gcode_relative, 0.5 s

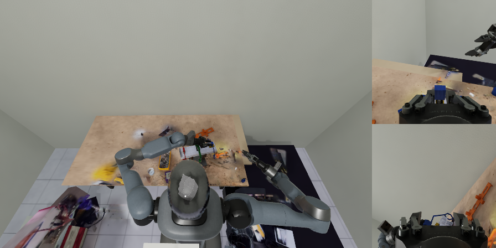R 428 -400 223, 68 73 8, 32 -20 -93, 63. L 495 -171 231, 19 -84 -51, -98 -22 0, 22. Camera -122 -9 1254, 62 3 -78, 1 -100 -3

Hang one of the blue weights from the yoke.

T1 G91 G1 X0.0 Y0.0 Z0.0 A0.0 B0.0 C0.0 S64.0
T2 G91 G1 X0.7 Y0.3 Z-0.4 A0.0 B0.0 C0.0 S36.2
